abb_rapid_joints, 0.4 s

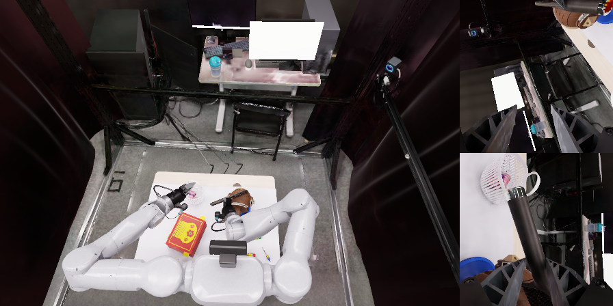R joints -7 -71 -41 -115 67 44 -62, 406 42 257, 81 29 -52, 55 -3 84, 20. L joints -8 0 39 -119 31 -3 9, 437 198 378, 74 -59 -32, -12 36 -93, 36. Camera -105 -16 1518, 54 3 -84, 4 -100 -1
T_ROB_R: MoveAbsJ [-7.5,-70.9,-40.6,-114.6,66.8,44.5,-62.5], vmax, fine, tool0;
T_ROB_R: g_MoveTo 20.2;
T_ROB_L: MoveAbsJ [-7.8,0.3,39.4,-119.4,31.4,-3.3,9.3], vmax, fine, tool0;
T_ROB_L: g_MoveTo 36.4;

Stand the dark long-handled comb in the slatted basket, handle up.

T_ROB_R: MoveAbsJ [-6.1,-72.3,-40.7,-115.9,71.2,44.1,-63.6], vmax, fine, tool0;
T_ROB_R: g_MoveTo 0.0;
T_ROB_L: g_MoveTo 35.6;
